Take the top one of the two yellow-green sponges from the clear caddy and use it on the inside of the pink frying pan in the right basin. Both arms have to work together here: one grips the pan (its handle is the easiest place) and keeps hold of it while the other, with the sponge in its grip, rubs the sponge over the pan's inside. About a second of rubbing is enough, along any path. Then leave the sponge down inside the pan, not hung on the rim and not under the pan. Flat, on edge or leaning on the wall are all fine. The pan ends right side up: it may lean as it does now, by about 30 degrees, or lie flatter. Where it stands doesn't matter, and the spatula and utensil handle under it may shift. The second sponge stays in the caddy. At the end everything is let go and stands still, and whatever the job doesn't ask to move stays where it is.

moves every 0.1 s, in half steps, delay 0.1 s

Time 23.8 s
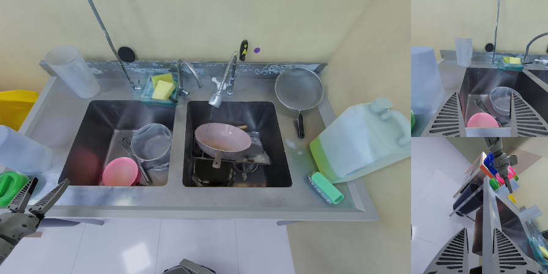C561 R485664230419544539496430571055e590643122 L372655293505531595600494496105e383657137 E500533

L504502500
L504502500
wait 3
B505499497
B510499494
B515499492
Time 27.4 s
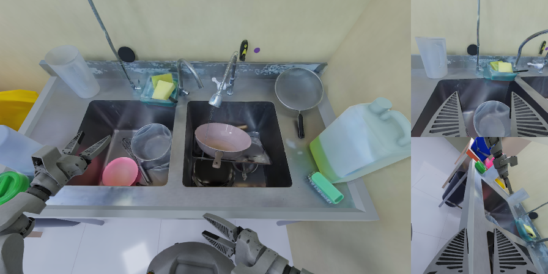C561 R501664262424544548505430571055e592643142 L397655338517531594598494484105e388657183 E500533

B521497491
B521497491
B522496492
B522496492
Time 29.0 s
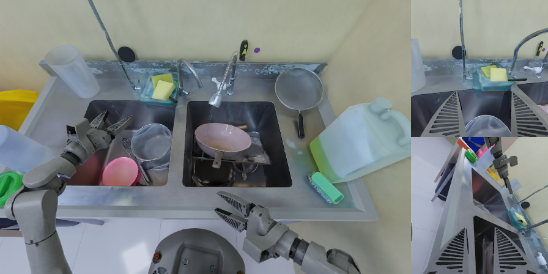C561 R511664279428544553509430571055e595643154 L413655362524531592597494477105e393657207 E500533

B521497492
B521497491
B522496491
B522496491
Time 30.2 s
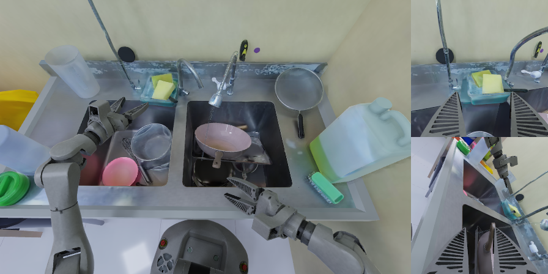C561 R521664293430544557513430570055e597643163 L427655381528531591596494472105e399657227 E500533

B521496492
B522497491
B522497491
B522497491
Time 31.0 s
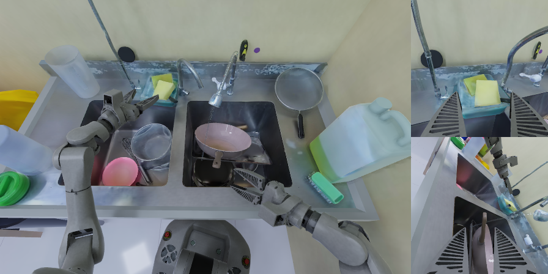C561 R527664300432544559515430570055e599643168 L436655391531531590595494469105e403657239 E500533

B517497494
B512497497
B507498498
hold
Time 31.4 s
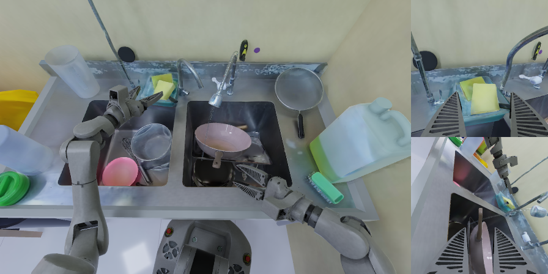C561 R529664304433544560516430569055e600643171 L439655396532531589595494468105e404657244 E500533

hold
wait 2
R486512516 L509512516
R471526531498502499500 L516524535
R467530553 L519530551500500500500
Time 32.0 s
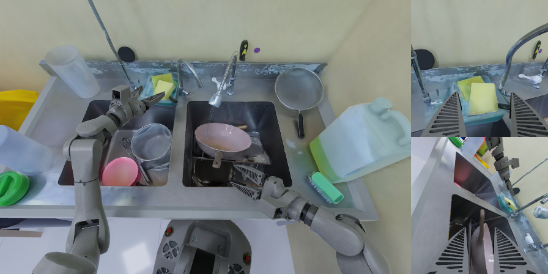C561 R525668306432545559516432571055e600644175 L442659399533531589594493467105e406657247 E500533

R462532563 L520532561
R463528569 L520534563500498500500
R462524571 L518534562
R467514559504504499488 L512528549
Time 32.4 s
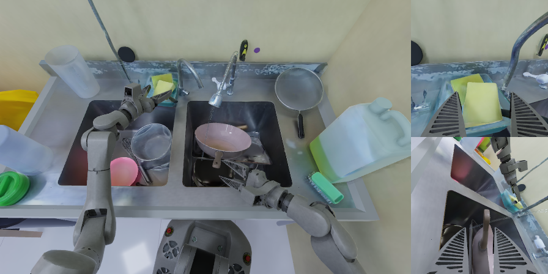C561 R514677315433546558515432572055e598649185 L447667410534532588594492467105e409656254 E500533

R475508551504504499488 L507522538
R483506534 L504516528
R491502526 L502510520
R498502515 L497502511
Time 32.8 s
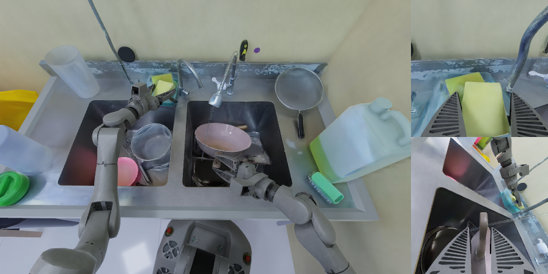C561 R509679321433545559516431571042e594654191 L449672416534532589594492467105e411655258 E500533

R503500510 L497498505
R504500507 L497496503
R504500507 L497496503
R504500505 L497498503
R504500505 L497498503
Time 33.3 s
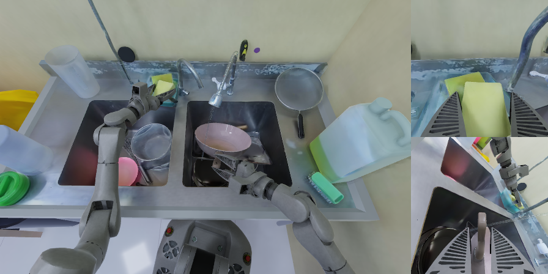C561 R510679322434545560516431570042e593654192 L449672416533532589594492468105e411655258 E500533

R503500503
hold
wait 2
R500500500500500500495 L500500500499500498495
R500500500500500500495 L500500500499500498495
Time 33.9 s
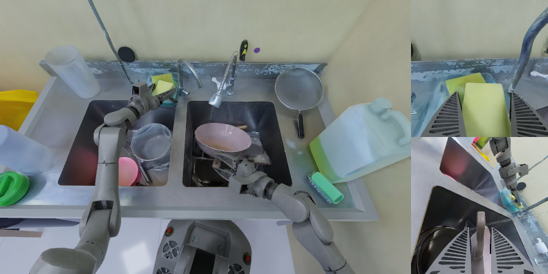C561 R510679323434545560516431570041e593654192 L449672416533532589594492468103e411655258 E500533

R500500500500500500491 L498500501500500500491
R500500500500500500491 L500500500500502500491
R500500500500500500491 L498498501500500500491
R500500500500500500491 L498498501500500500491
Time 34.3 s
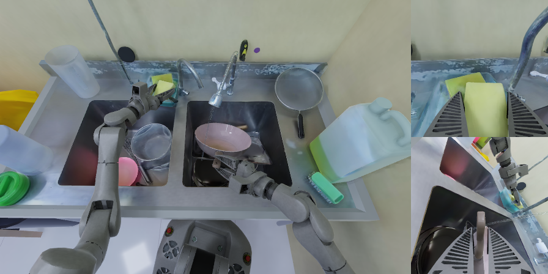C561 R510679323434545560516431570028e593654192 L449672416533532589594492467091e411655258 E500533

R500500500500500500491 L500498500500500500491
R500500500498500501491 L500500500500500500491
R500500500500500500491 L500500500500500500491
R500500500500500500492 L500500500500500500495
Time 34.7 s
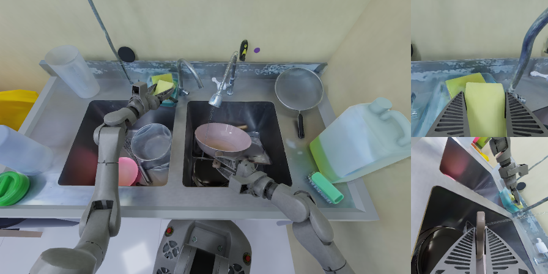C561 R510679323434545560516431570018e593654192 L449672417533532589594493467083e411655258 E500533

R500500500500500500495 L500500500500500500495
R500500500500500500495 L500500500500500500495
R500500500500500500506 L500476500500500500506
L500450500
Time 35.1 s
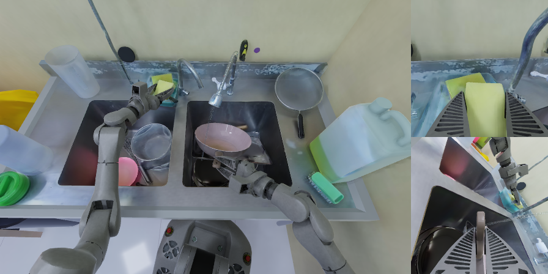C561 R510679323434545560516431570017e593654192 L449670416533532589594493467083e410655258 E500533

L504420472501506502500
L511406443504510505500
L533430412505516509500
L554460391505518511506
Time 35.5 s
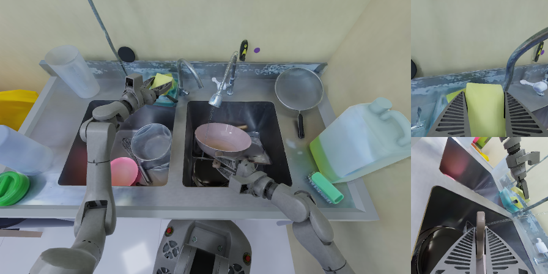C561 R510679323434545560516431570017e593654192 L452653407538530587592497461080e407654256 E500533

L575484393505516509500
L593494403506514507500
L612514418504512505500
L615528430504508505500
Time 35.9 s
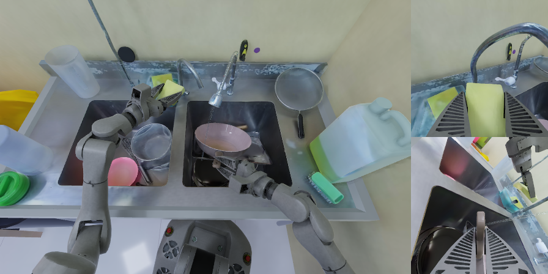C561 R510679323434545560516431570017e593654192 L471650387545528584587504452079e407658246 E500533

L610550448501504504500
L607562459498504501500
L597578474496502501500
L589590485494500502500
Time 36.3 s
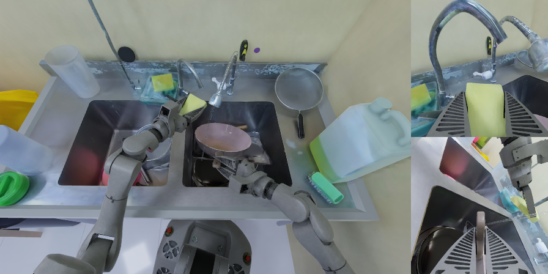C561 R510679323434545560516431570017e593654192 L494662378548530583586505449079e415662242 E500533

L581602493488498503500
L575606501485496504500
L569608509479496506500
L568610512474496510500
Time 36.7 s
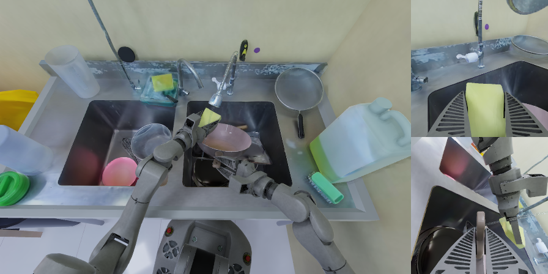C561 R510679323434545560516431570017e593654192 L510685378545541579586502449079e426664245 E500533

L556608515468494513500
L551600517465492514506
L540590518465492516500
L539582512465494514500
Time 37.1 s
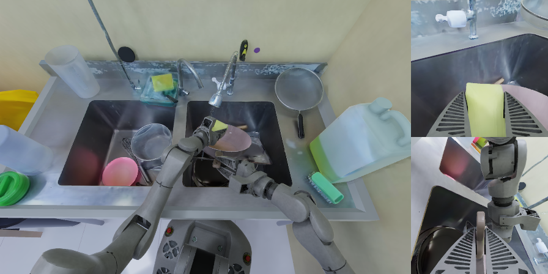C561 R510679323434545560516431570017e593654192 L520708380536564568589499454078e441661259 E500533

L532580510465492514500
L526580509463492517500
L524576505466492514500
L520570505470492513500
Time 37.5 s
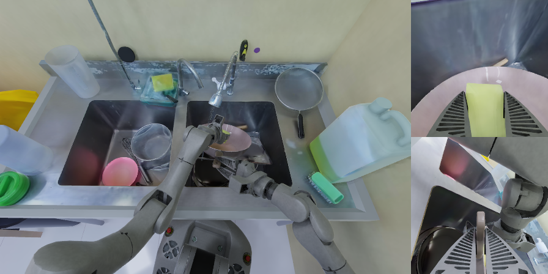C561 R510679323434545560516431570017e593654192 L524727381524583550591498460078e455650275 E500533

L518562503480494510500
L518552503485496506500
L509540502493498504500e509448545
L507522504
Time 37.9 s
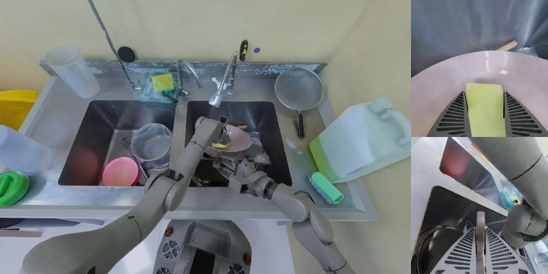C561 R510679323434545560516431570017e593654192 L528739380519590540593497463077e462639286 E500533

L492516502499500502506
L493510496
L495506495
L496506495
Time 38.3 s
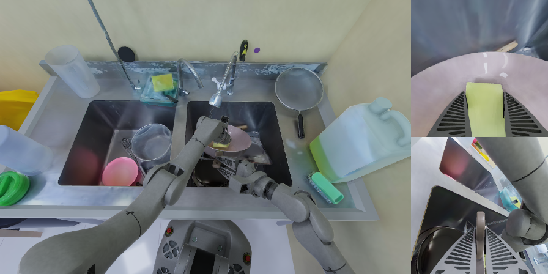C561 R510679323434545560516431570017e593654192 L527740381518590540593498463076e462635289 E500533

L496506495
L496508495
L498508494
L498506494
L498504494
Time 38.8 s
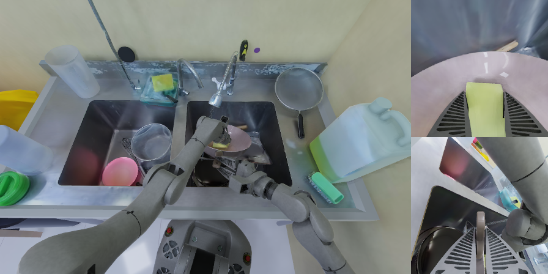C561 R510679323434545560516431570017e593654192 L527740381518590540593498463076e462635289 E500533

L498504494
L519498486
L540492478
L530490473
L508492469
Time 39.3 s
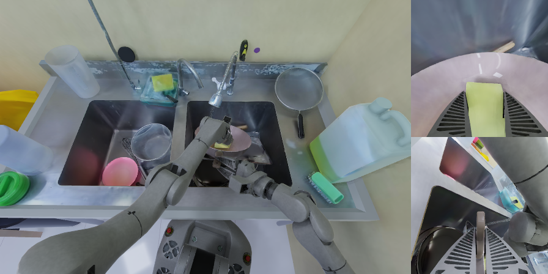C561 R510679323434545560516431570017e593654192 L531738380517590541593499463076e463636288 E500533

L471500479
L449506490498500499506
L445510505
L450514514e461496515
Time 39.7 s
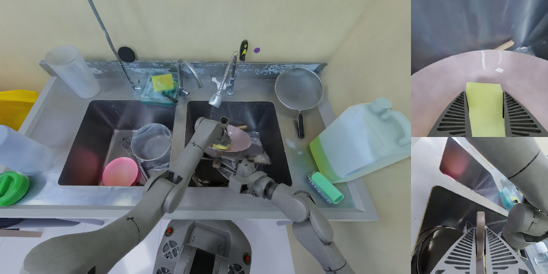C561 R510679323434545560516431570017e593654192 L525737378519589540593497463075e460641285 E500533

L482516516e482476526
L498518521
L532510503
L555502488
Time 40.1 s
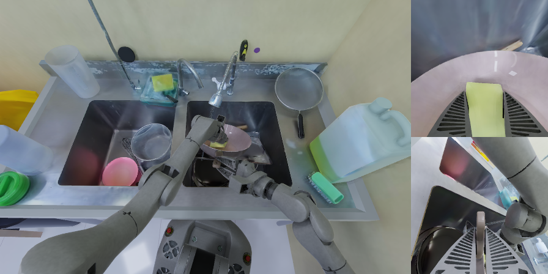C561 R510679323434545560516431570017e593654192 L524739382518590540593498463075e459637289 E500533

L554494476
L539490468
L502496470
L472502475
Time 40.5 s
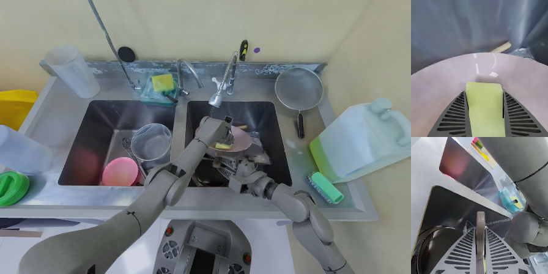C561 R510679323434545560516431570017e593654192 L531737378518590540593498462075e461636288 E500533

L448506494
L439510505e451514502
L456514515e466492518
L465518524
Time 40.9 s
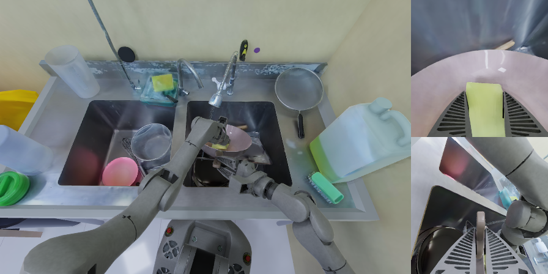C561 R510679323434545560516431570017e593654192 L523737380520589540593496462075e457639287 E500533

L506516513
L533512505
L530506497
L517502493
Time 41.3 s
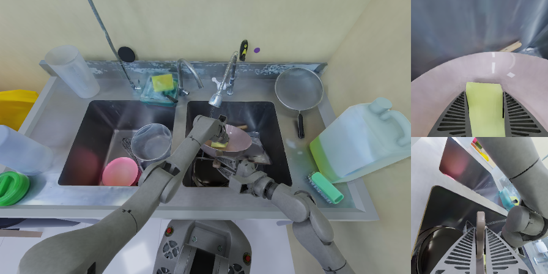C561 R510679323434545560516431570017e593654192 L526739382518590540593498463074e459634291 E500533

L506504492
L505504495
L503504495
L503504495
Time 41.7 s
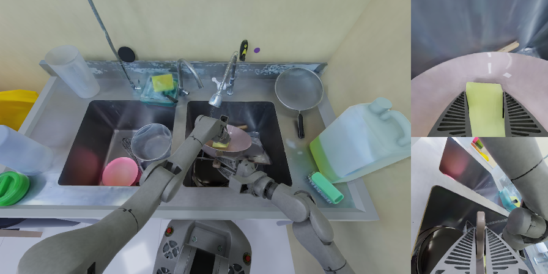C561 R510679323434545560516431570017e593654192 L526739382518590540593498463074e460633291 E500533

L503504495
L503502495
L503500497500500500530
L503498497500500500530
R500500500500500500533 L499476498506502498516
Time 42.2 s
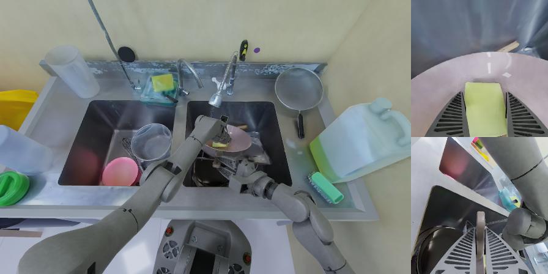C561 R510679323434545560516431570017e593654192 L526739382518590540593498463101e458636289 E500533

R500500500500500500533 L496454499511504495500
R505496495500500500519 L488432495521506492500
R510494491 L482416495528508490500
R520486476 L477414486532508487500
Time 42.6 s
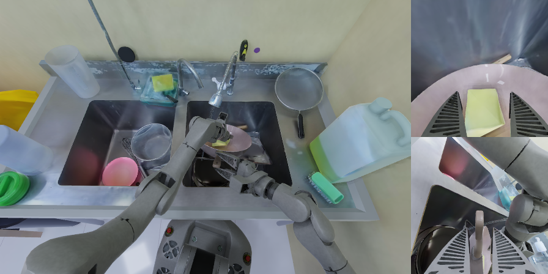C561 R512678323435545561516430570049e595653191 L526723384525581553591499459102e450647280 E500533

R529478465 L474416482535508484500
R531480456 L469418480537510483500e394550422
R530484454 L466416483537508485500e389534426
R530486454 L452406485540506486500
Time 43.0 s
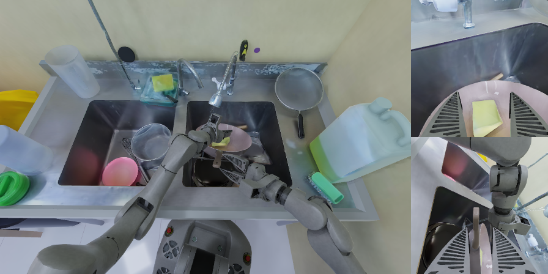C561 R519672317435545561517430569049e599648185 L520704381537561570589500454102e432658264 E500533

R530484454 L448398479539508485500
R520490461 L432392482534506486500
R511498466 L425388486529504492500
R504500478 L422388489521504494500
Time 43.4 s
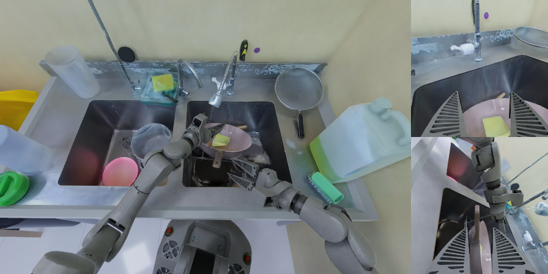C561 R526668312435545561517430569049e602644179 L508680379545538581587503450102e413658251 E500533

R496506487 L420392490517504495500
R496502493 L405418467505502503500
R496502493 L398444442492502509500
R496502493 L417472443487502512500
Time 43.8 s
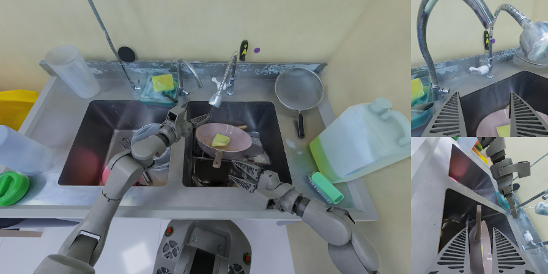C561 R526668310435545561517430570049e602643177 L487661374545535582586506450102e400654243 E500533

R496502495 L441484453488502510500
R497500497 L471494473495500504500
L495502489
L503504495
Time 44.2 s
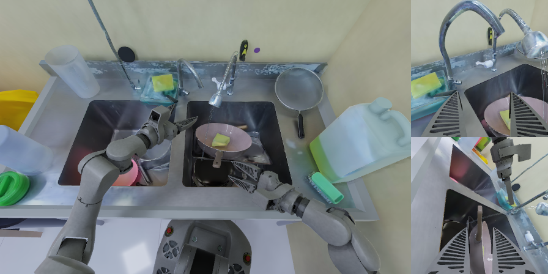C561 R525668310434545560517431570049e602643177 L480660368544540580586507449102e396652240 E500533

hold
hold
hold
hold
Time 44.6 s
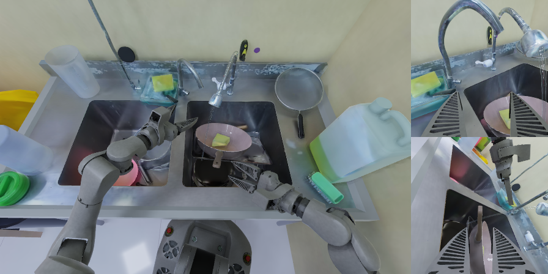C561 R525668310434545560516431570049e602643177 L480660368544540580586507449102e396652239 E500533

hold
hold
hold
hold
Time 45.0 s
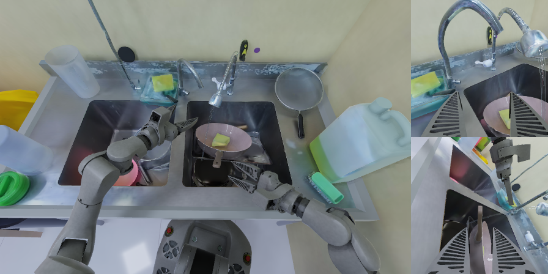C561 R525668310434545560516431570049e602643177 L480660368544540580586506449102e396652239 E500533

hold
hold
hold
hold
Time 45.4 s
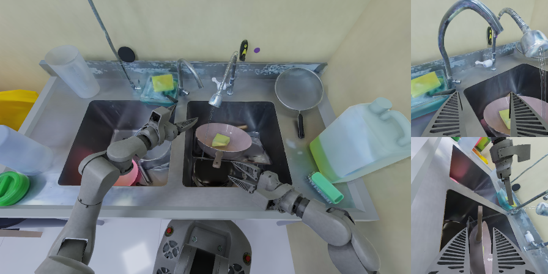C561 R525668310434545560516431570049e602643177 L480660368544540580586507449102e396652239 E500533

done
